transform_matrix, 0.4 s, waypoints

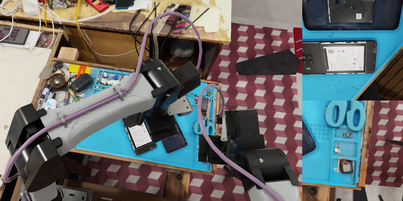R 211 -204 150, 33 4 -94, 10 -100 0, 89. L 252 -15 152, -2 2 -100, -85 -52 1, 87. Camera 53 -37 798, 37 6 -93, 16 -99 0
right matrix: 0.940 0.098 0.328 0.211 0.092 -0.995 0.036 -0.204 0.329 -0.004 -0.944 0.150; gripper: 0.089
left matrix: 0.523 -0.852 -0.022 0.252 -0.852 -0.523 0.016 -0.015 -0.025 0.010 -1.000 0.152; gripper: 0.087

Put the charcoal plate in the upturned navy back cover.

right matrix: 0.940 0.098 0.326 0.211 0.092 -0.995 0.035 -0.204 0.328 -0.003 -0.945 0.150
left matrix: 0.514 -0.858 0.000 0.252 -0.858 -0.514 -0.011 -0.012 0.009 0.006 -1.000 0.170; gripper: 0.088
